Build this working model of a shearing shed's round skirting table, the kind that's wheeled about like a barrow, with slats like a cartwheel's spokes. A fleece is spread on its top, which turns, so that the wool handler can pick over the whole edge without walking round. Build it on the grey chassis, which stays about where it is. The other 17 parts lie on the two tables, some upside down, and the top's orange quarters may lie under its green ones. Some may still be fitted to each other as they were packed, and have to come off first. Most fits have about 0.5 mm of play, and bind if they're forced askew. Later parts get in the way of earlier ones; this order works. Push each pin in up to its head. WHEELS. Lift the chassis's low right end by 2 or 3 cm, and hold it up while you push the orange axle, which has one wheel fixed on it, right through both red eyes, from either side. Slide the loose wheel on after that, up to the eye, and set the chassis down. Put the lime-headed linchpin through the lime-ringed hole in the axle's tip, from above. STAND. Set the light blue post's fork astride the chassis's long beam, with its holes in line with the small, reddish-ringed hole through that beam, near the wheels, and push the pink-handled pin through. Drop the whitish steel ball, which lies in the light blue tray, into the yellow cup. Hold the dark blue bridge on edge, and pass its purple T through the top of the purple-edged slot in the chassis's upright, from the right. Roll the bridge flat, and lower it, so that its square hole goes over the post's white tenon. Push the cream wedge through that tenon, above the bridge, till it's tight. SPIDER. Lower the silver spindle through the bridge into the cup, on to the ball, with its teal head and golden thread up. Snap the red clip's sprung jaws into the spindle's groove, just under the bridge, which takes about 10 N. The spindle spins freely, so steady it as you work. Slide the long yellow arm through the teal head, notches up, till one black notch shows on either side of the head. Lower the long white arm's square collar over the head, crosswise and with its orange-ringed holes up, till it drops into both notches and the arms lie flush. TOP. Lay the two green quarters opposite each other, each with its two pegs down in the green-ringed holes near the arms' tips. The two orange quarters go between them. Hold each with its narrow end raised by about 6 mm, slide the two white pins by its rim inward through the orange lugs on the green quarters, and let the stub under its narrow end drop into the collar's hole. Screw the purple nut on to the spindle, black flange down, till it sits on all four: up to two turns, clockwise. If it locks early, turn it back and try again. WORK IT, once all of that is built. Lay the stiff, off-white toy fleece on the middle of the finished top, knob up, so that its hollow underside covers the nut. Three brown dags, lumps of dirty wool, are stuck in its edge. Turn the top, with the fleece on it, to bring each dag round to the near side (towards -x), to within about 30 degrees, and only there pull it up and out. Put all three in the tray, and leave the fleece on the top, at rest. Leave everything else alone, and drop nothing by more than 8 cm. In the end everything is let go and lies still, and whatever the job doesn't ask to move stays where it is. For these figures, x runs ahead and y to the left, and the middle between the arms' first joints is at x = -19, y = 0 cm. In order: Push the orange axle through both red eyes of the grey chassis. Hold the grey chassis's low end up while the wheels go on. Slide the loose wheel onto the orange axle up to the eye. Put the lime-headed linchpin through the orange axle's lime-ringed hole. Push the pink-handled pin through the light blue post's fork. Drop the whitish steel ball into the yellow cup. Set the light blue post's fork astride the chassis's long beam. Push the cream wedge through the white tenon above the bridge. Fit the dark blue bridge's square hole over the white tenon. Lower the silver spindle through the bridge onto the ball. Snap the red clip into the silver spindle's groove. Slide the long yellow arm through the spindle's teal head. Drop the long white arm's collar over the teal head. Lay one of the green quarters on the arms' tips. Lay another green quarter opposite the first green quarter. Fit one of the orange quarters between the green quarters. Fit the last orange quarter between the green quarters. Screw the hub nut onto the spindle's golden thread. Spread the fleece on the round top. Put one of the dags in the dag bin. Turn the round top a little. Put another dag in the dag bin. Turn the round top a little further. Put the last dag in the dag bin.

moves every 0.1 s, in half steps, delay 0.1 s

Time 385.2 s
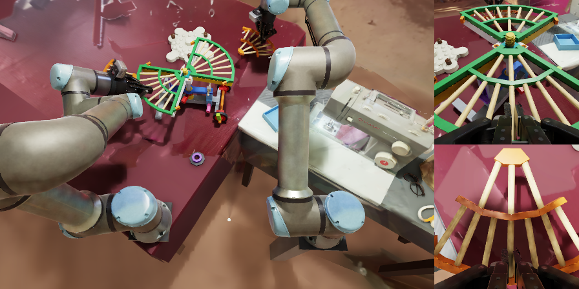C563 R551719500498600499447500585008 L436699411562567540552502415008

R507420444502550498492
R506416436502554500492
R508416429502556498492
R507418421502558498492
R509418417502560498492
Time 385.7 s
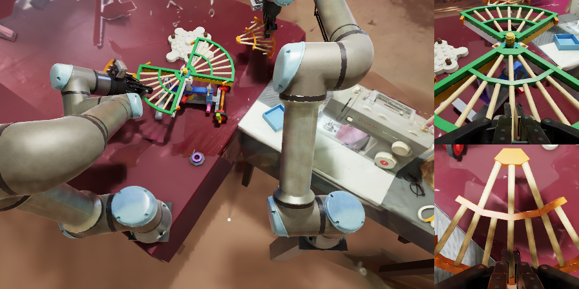C563 R552700486500600501485499599008 L436699411562567540552502415008

R505420414502562500492
R507426409502562500492
R509432407504560500492
R508438403504560500492
R508444405504558500492
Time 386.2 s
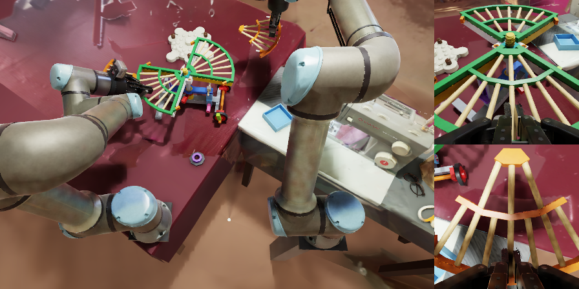C563 R553683466501600503532497595008 L436699411562567540552502415008

R509450409502556500492
R509458411502552500492
R507464417502550500492
R507472421502546500492
R506476434502540500492
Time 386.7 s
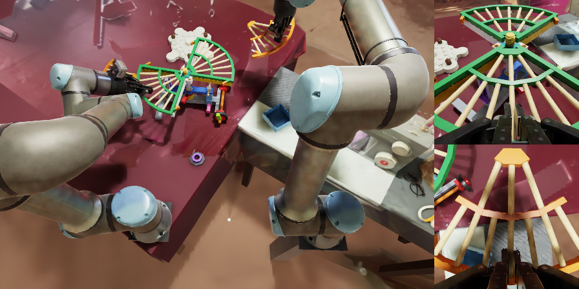C563 R555672446503600504568495573008 L436699411562567540552502415008

R504484440502534500492
R503488452502526500492
R504494464502520500492
R503496480500512500492
R502500492
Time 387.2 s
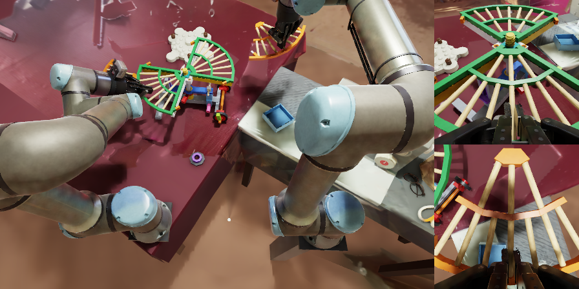C563 R556668434504600506583494556008 L436699411562567540552502415008

hold
hold
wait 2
R480508495
R424524476502500500492
R348546445504500502492
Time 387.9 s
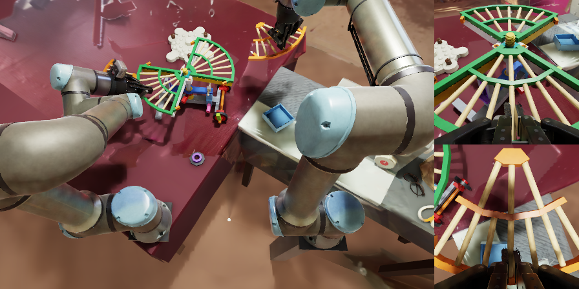C563 R554669433504600505584494555008 L436699411562567540552502415008

R288566406
R262574370504502504492
R266578343504504504492
R296574334504504504492
R343560351
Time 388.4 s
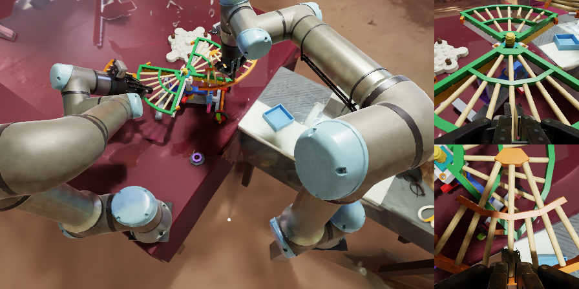C563 R508684409502600508584494553008 L436699411562567540552502415008

R404538393502500502492
R459516448
R491504486
hold
hold
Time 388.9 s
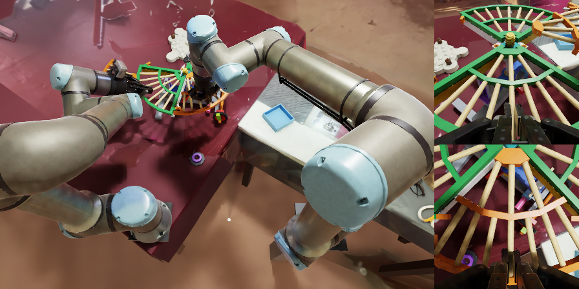C563 R491690392501600510585494553008 L436699411562567540552502415008

hold
R500504500
R500508500
R500512500
R500516500
R502516500
R502514500
R502510500
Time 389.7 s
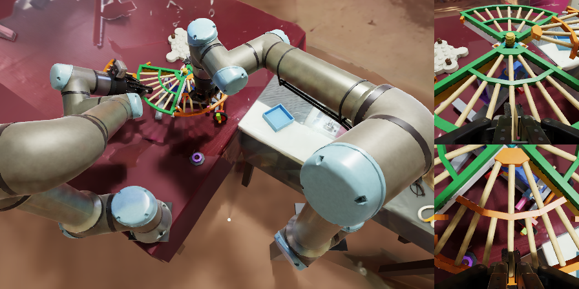C563 R491693392501600510585494553008 L436699411562567540552502415008

R500510500
R500510500
R500510500502500500492
R500508500
R500508500
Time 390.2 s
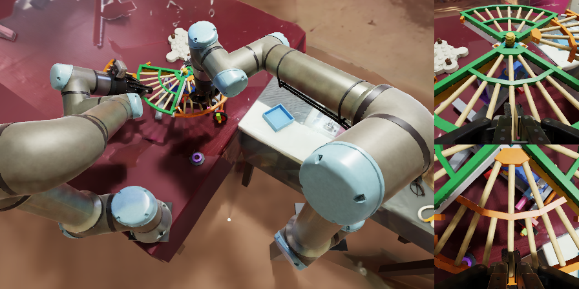C563 R491695392501599510585494553008 L436699411562567540552502415008

R498506498
R500506498
R500506498
R500506500
R498506500
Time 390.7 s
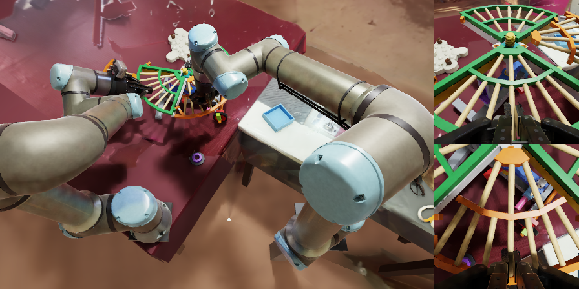C563 R491696392501599511585494553008 L436699411562567540552502415008

R500508500
R500508498
R500508498
R500506500
R500506500
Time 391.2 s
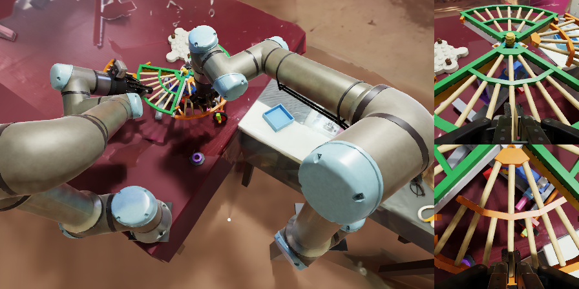C563 R491697392501599511585494553008 L436699411562567540552502415008

R500506500
R500506500
hold
hold
hold
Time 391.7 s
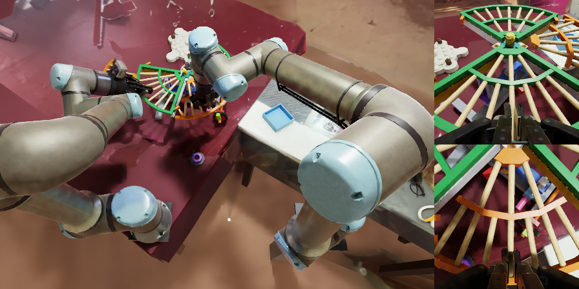C563 R491698392501599511585494553008 L436699411562567540552502415008

hold
R498500500
hold
R496500502
R496498504
R496498506
R496498506
R496500506
R496500506
R496498506
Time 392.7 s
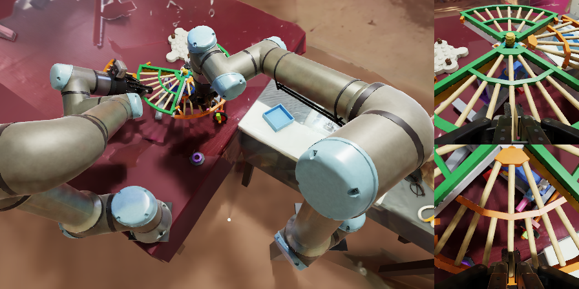C563 R490698393501599510585494553008 L436699411562567540552502415008

R496498506
R496498504
R496498504
R496498506
R496498506
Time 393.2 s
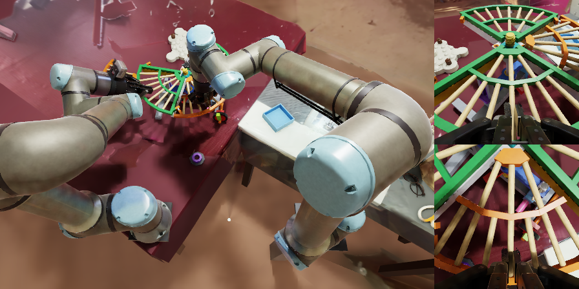C563 R490698394501599510585494553008 L436699411562567540552502415008

R498500504
R498500504
R498498504
R496498506
R498498504
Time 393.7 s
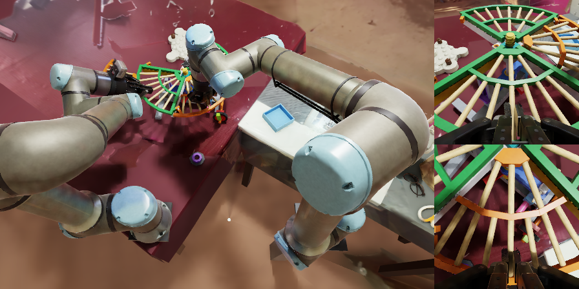C563 R489698395501599510585494553008 L436699411562567540552502415008

R498500504
R498500504
R498498504
hold
hold
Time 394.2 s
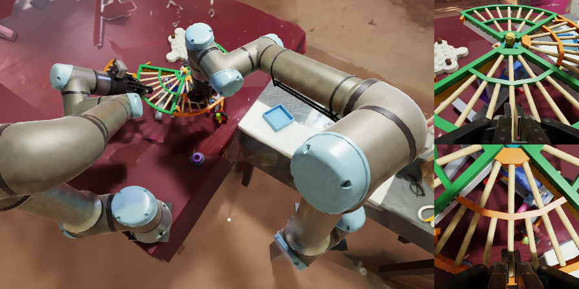C563 R489698396501599510585494553008 L436699411562567540552502415008

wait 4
R500500500498500500492
R500500500496500498492
hold
R500498500496502496492
R500498500496502496492
R500498500494500496492
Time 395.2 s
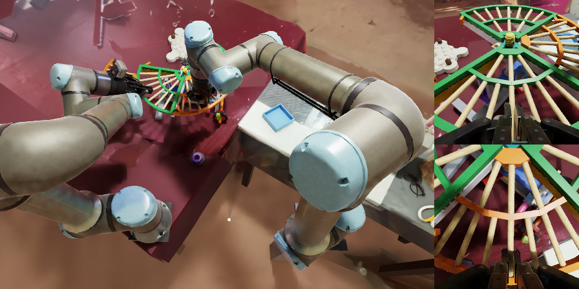C563 R489698396502600508585494552008 L436699411562567540552502415008

hold
R498500498496500498492
hold
hold
R500500500500500500514
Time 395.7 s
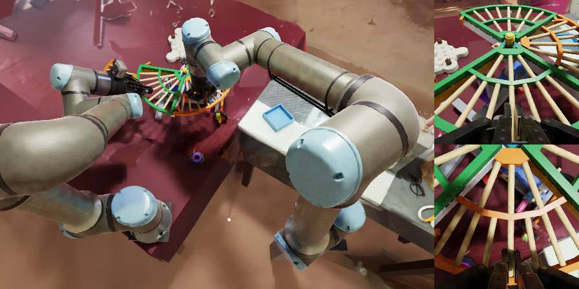C563 R489698396504600506585494552008 L436699411562567540552502415008

R500500500500500500506
R500500500500500500506
hold
hold
hold
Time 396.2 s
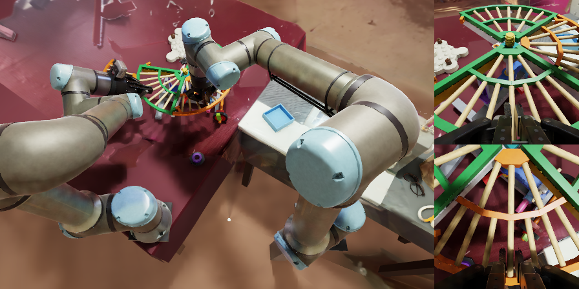C563 R489698396504600506585494552014 L436699411562567540552502415008

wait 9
L500500500500500500514
R500500500502500502500 L500500500500500500509
R498500502506500504500 L496494498500500500509
R498500502510498505500 L492490494
R498500502508498506500 L483480491
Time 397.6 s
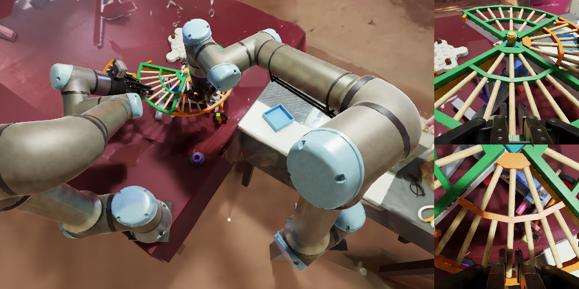C563 R488698396502600508585494552014 L436699410562568540552502415017

R500500500506498506500 L481478489
R500500502506500506500 L479474487
R500500502506500504500 L483478489
R500500502506500504500 L478480495
R500500502506500502500 L474482502500502502500
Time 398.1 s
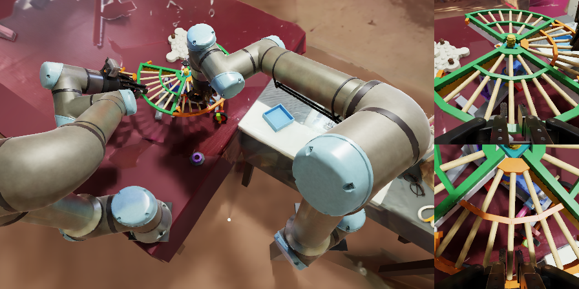C563 R488698396498599513585494553014 L432694408562568540552502415017

R500500502506500504500 L470482506500502504500
R500500502506500504500 L472482506498502506500
R500500500504500504500 L473488512498502506500
R500500502504498502500 L473492518498502506500
R500500504504498502500 L473498522498502508500
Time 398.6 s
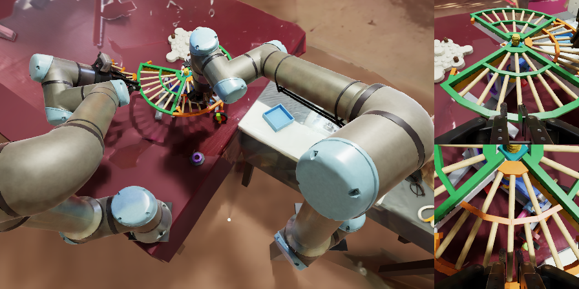C563 R488698397496598517585494553014 L426691409560570538551503414017

L473498522498502508500
R502500502504498504500 L473498522498502508500
L473498522498502506500
R502500502 L481498515
R502500504504498502500 L481500515498502506500
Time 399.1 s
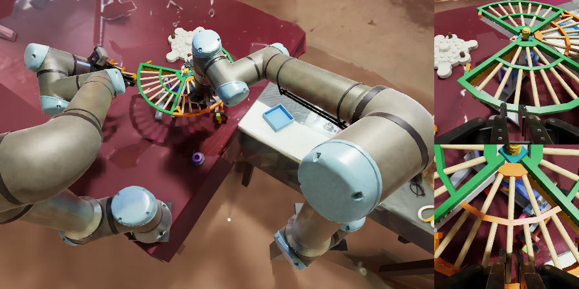C563 R488698397494598520584494554014 L420691414557574536549505413017

R502500504 L481500519498502506500
R502500504504496504500 L475500525498504508500
R502500504504496504500 L475500523498502508500
R504500504504496504500 L473500524498502508500
R504500504504496502500 L473502524498502508500
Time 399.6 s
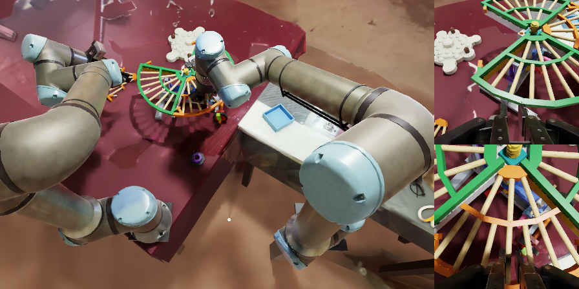C563 R489698398492597522583495555014 L416691418554577534547506412017

R504500504504496502500 L475502523498504508500
L481502517498502506500
R502500504504498502500 L481500517498502506500
R502498504504496502500 L479500519498502506500
R504500506504494504500 L475500523498504508500
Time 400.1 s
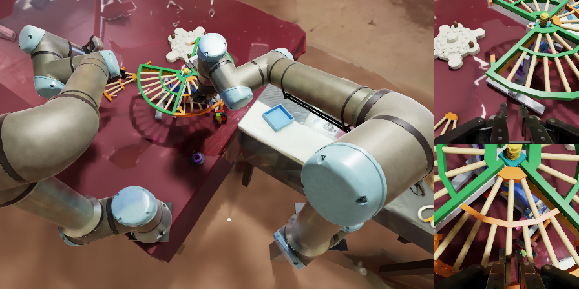C563 R489698398490597524582494557014 L411691423550580532545507411017

R504500504504494504500 L475500523496502506500
R504500506504496504500 L475500523496502506500
R504498504504496504500 L473500524496502508500
R504500506504496504500 L473500524498504508500
R502500502 L479500519498502506500
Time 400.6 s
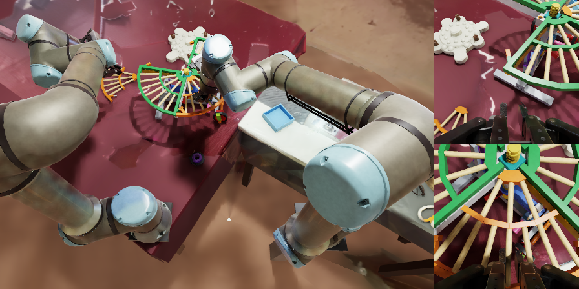C563 R490698399487596526580495559014 L406691428546584529543508410017

R502500504504496502500 L481500519498502504500
R504498504504494504500 L479502519498502506500
R506500506506492504500 L475500523498504508500
R506500506506492504500 L475502523498504508500
R506500506506494504500 L475500523496502508500
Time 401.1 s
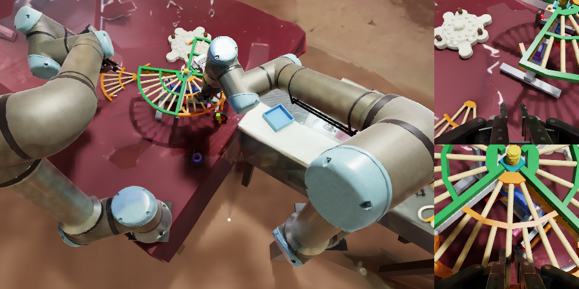C563 R491698400484595528578494562014 L401691432543586527541509409017

R506500506504494504500 L475502523496502506500
R506500506504494504500 L475500523496502508500
R504500504504494504500 L481500519498504506500
R504498504504494504500 L481500517498502506500
R506498506506494506500 L479502519498502506500
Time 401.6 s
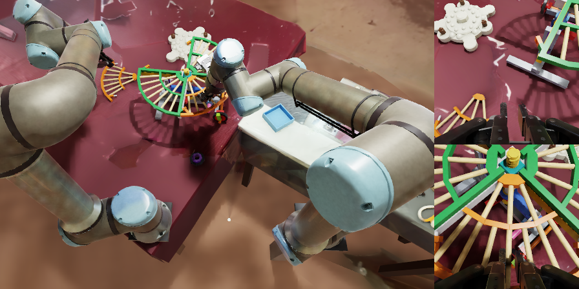C563 R492698401480593531575494566014 L396691437538589524538509408017

R506498508506492506500 L475502523498502506500
R508500508506492506500 L473502524496504506500
R506500508506490506500 L475502523496504506500
R508500508506492506500 L473502524496504508500
R506500508506492506500 L475502523498504508500
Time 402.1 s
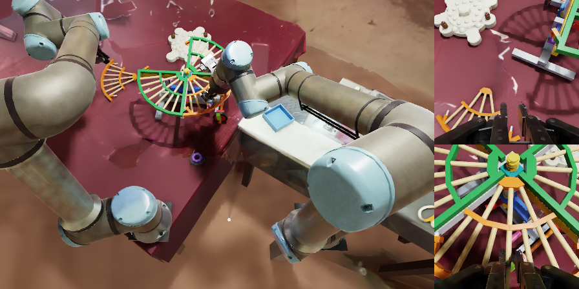C563 R494698403474591533571495570014 L390691443534592522535509407017

R504498504504494504500 L483502517498502506500
R506500506506492506500 L485508515498502506500
R506498506506492506500 L483512517496502506500
R509500510508490508500 L479516521496504508500
R507498510506490508500 L479516521496504508500
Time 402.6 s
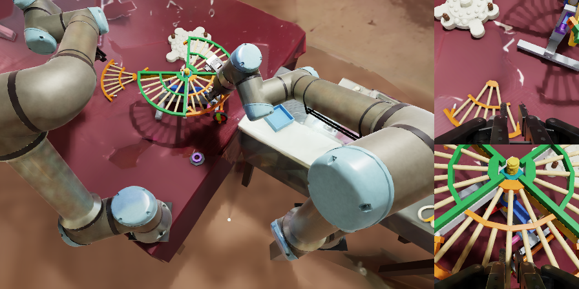C563 R495698404469588535568495574014 L386693446530593520533509406017

R509500510506490508500 L479518519496504508500
R509498510506490508500 L479518521496504508500
R506500506506492506500 L485514517496504506500
R506500506506492506500 L487518513496504506500
R504500506504494506500 L489522511496504504500
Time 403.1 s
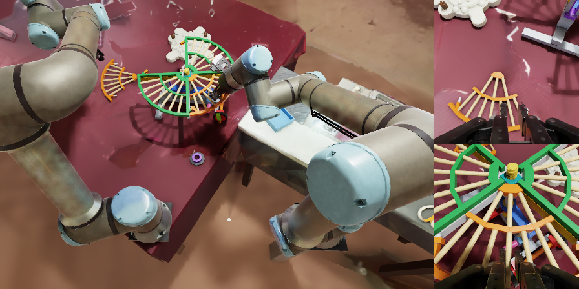C563 R497698406462585536562495578014 L382696450525595516530508405017

R506498508504492506500 L487528513496504506500
R504498508504492506500 L487528515496504506500
R506500508506492506500 L487528515496504508500
R504500508506494506500 L487528513496504508500
R506500506506494506500 L487528513498504508500
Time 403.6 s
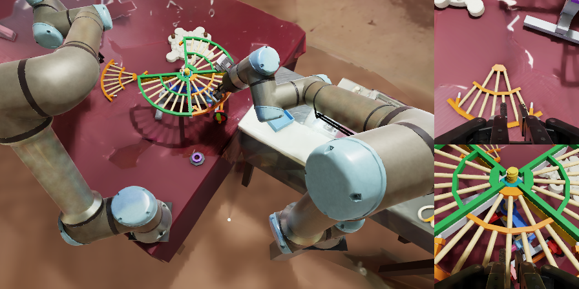C563 R498697408456582537558495581014 L379702453521597513527507404017

R504500504502494504500 L490520509
R504502504502494504500 L493520510498502504500
R502500504502494504500 L492524508496502504500
R502500506504494504500 L489530513496502506500
R504500506504494504500 L487530511496504506500
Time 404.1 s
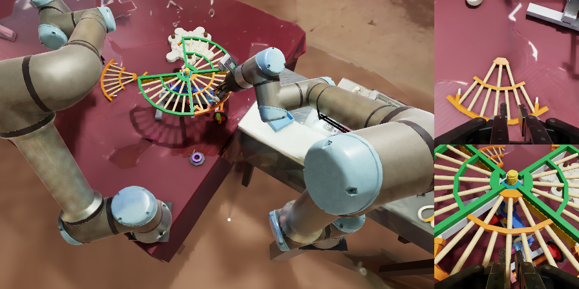C563 R498697409452579537555495583014 L377707455517598510525506403017

R504502506504496504500 L487528513496504506500
R504502506504494504500 L489530513496504506500
R504502504502494504500 L489530513496504508500
R502500504502496504500 L491524511498502506500
R502502502502496504500 L491522511498504506500
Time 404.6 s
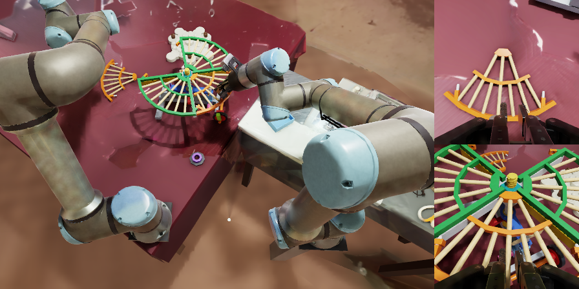C563 R499697410448577537552494585014 L374714457512599507522505403017

R502502504 L491524511498502504500
R504502504502496504500 L489528511496504506500
R502502504502496504500 L489528511496502506500
R502500504502496504500 L491524511496504506500
L491522511496502506500
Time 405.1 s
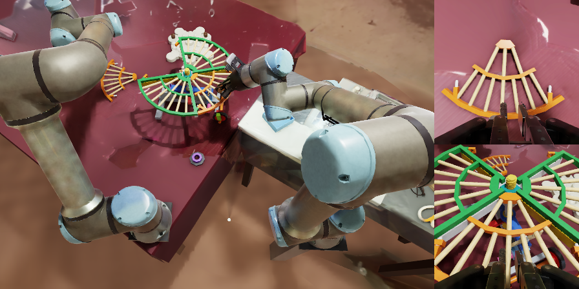C563 R500697411445575536550495587014 L372719459508600505520503402017

R502502502502498502500 L493520510
R502502502 L492518508498502504500
R502502502502496502500 L494516506
L494514506498504504500
L496510504
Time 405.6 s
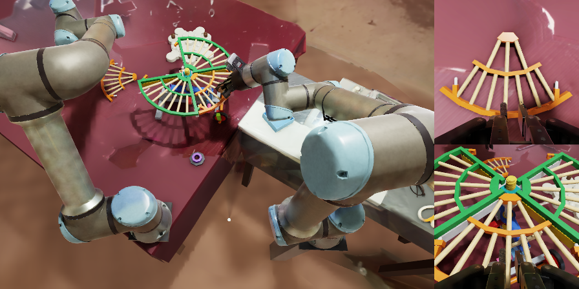C563 R500697411443574536548495587014 L370723461505600503518502402017

R500500502502498502500 L496510504
R502500504 L496510504
R502500504502496504500 L494512504498500502500
L494510504
R502502502 L494508504498502504500
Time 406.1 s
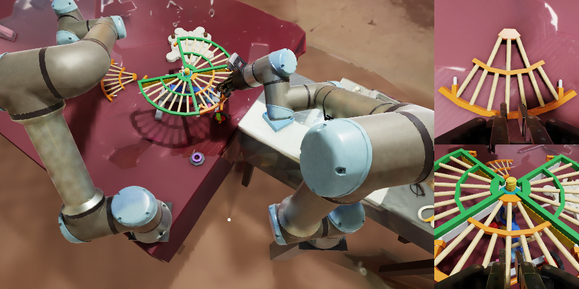C563 R500697412441573535547495588014 L369726462503600502517501401017

R502502502502498502500 L498508504
L498506504
L498506504
L498508502
R500500502 L496506504
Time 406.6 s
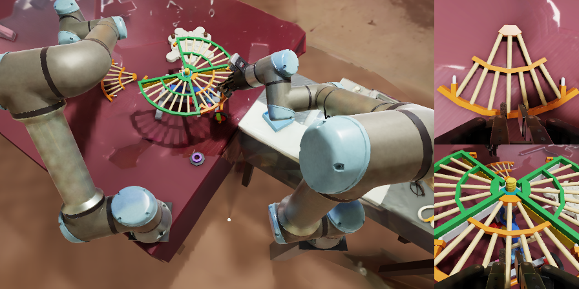C563 R501697412440572535546494589014 L369727462502600501516501401017

R500500502500498502500 L496506502500500502500
L496506502
L496506502
R500500502500498500500 L498506502498502502500
L498506502
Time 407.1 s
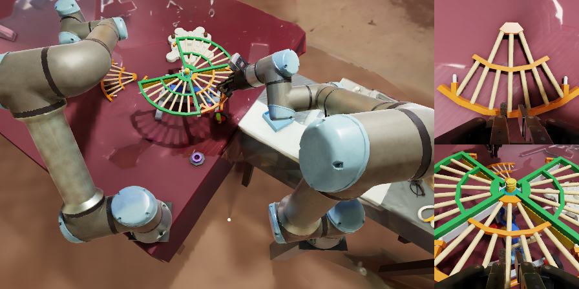C563 R501697413439571535545495589014 L368728463501600501516501401017

L498504502
R502498502502498504500
R502500504502496504500
R504500504502494504500
hold
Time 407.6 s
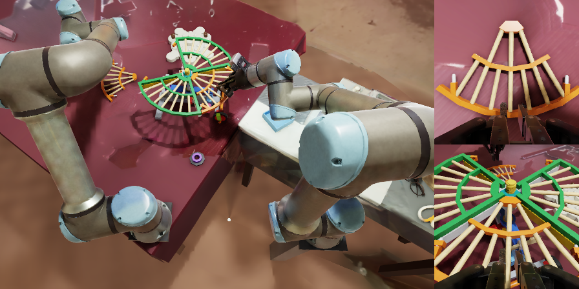C563 R501697413437570534543495590014 L368729463500600501515501401017

hold
R500500502500500500486
R500500502500500500486
R500500502500500500487
R500500500502500500493
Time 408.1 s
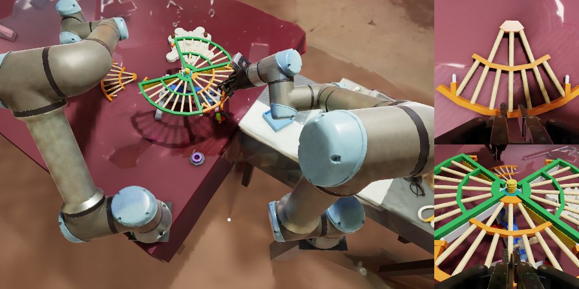C563 R501697413437570534542495590008 L368729463500600501515501401017

R500500500502500500493
R500500500500500500493
hold
hold
hold
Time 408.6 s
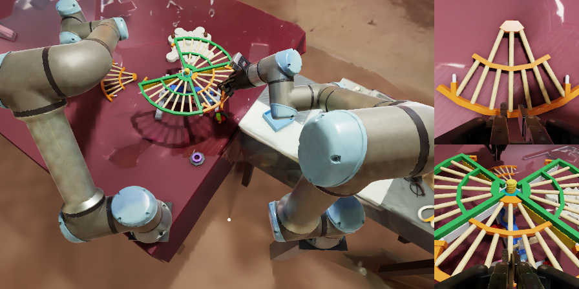C563 R501697414437570534542495590008 L368729463500600501515501401017

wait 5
L500512500
L500524500
L500534500
L502534498
L502534498
L502532498
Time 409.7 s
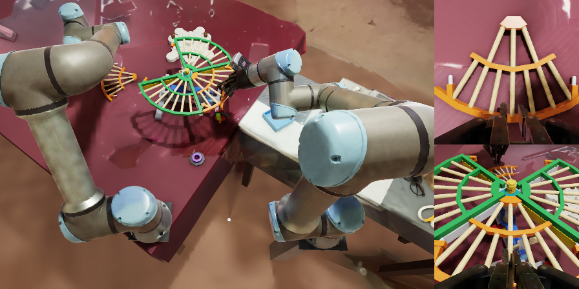C563 R501697414437570534542495590008 L368734463500600501515501401017

L500534498
L500534498
L502528498
L502520498
L502518498
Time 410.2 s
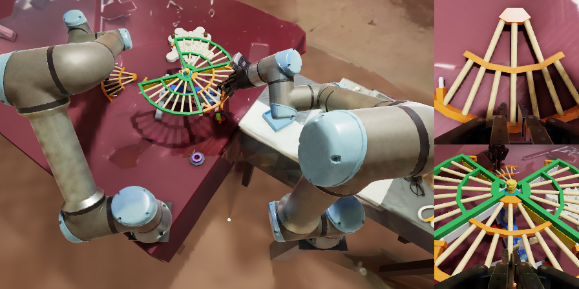C563 R501697414437570534542495590008 L368741464500600501515501401017

L500514498
L500510498
L500504498
hold
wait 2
L502502498500500498482
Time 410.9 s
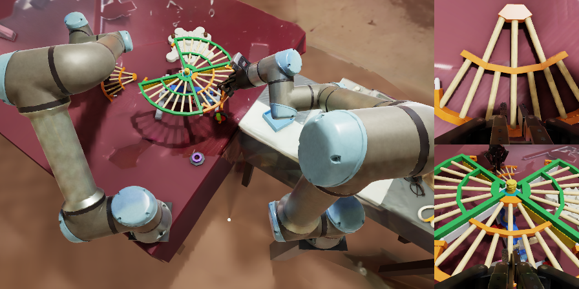C563 R501697414437570534542495590008 L368743463500600501515501401017

L500500498500500498482
L502500500500500500484
L500500500500500500493
L500500500500500500493
L500500500500500500493
